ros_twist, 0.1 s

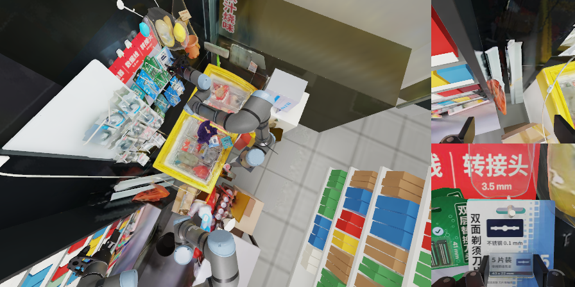R 816 -494 578, 98 2 -20, 2 -100 1, 52. L 375 442 594, 46 -3 -89, -1 -100 3, 87. Camera 172 -158 1378, 11 -13 -99, -79 -62 0

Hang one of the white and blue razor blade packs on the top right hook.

right_twist: {linear: {x: 0.000, y: 0.000, z: 0.000}, angular: {x: 0.00, y: 0.00, z: 0.00}}
right_gripper: {position: 0.070}
left_twist: {linear: {x: 0.000, y: 0.000, z: 0.000}, angular: {x: 0.00, y: 0.00, z: 0.00}}
left_gripper: {position: 0.087}
